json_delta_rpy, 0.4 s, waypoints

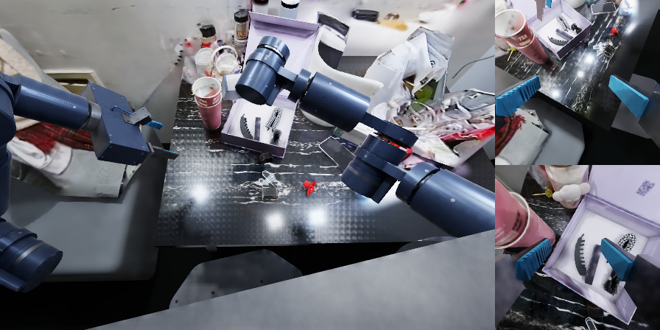R 683 -132 149, 48 7 -87, 1 -100 -8, 63. L 500 99 248, 17 -55 -82, -95 -30 0, 91. Base. Head -12 62. Camera 152 -16 705, 47 -12 -88, -21 -98 2

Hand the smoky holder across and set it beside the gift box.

{"right": {"position": {"x": -135.5, "y": -2.4, "z": -60.4}, "rotation": {"roll": 0.9, "pitch": 16.7, "yaw": -7.6}}, "left": {"position": {"x": 0.1, "y": 0.0, "z": 0.0}}, "base": {"forward": -0.1, "left": 0.0, "turn_left": 0.0}, "head": {"pan": 0.1, "tilt": -0.1}}
